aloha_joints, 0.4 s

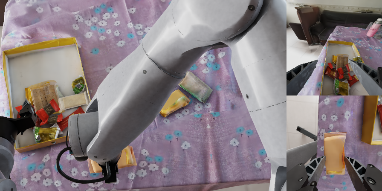R joints 15 -85 -44 -110 124 40 -22, 257 18 61, 0 0 -100, 96 -28 -1, 42. L joints 98 -56 -82 -126 -52 51 28, 452 186 168, 80 -15 -58, -16 -99 4, 83. Camera 100 2 825, 34 -17 -93, -44 -90 0
[1.707, -0.983, -1.427, -2.205, -0.916, 0.888, 0.488, 1.00, 0.256, -1.485, -0.774, -1.919, 2.163, 0.697, -0.387, 0.51]

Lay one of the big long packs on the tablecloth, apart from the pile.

[1.707, -0.983, -1.427, -2.205, -0.916, 0.888, 0.488, 1.00, 0.211, -1.530, -0.784, -1.873, 2.149, 0.684, -0.388, 0.45]
